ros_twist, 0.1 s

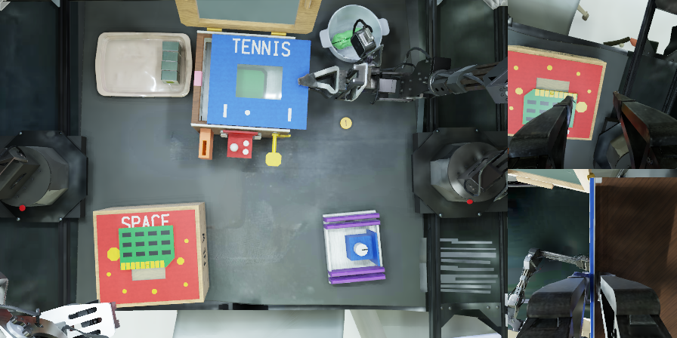R 185 -107 133, 7 100 1, 0 1 -100, 4. L -236 265 282, -27 2 -96, -26 96 10, 39. Camera -10 6 886, 3 -2 -100, -1 -100 2

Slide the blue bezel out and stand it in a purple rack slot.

right_twist: {linear: {x: 0.004, y: -0.002, z: 0.023}, angular: {x: 0.02, y: -0.04, z: 0.00}}
right_gripper: {position: 0.000}
left_twist: {linear: {x: 0.000, y: 0.000, z: 0.000}, angular: {x: 0.00, y: 0.00, z: 0.00}}
left_gripper: {position: 0.040}
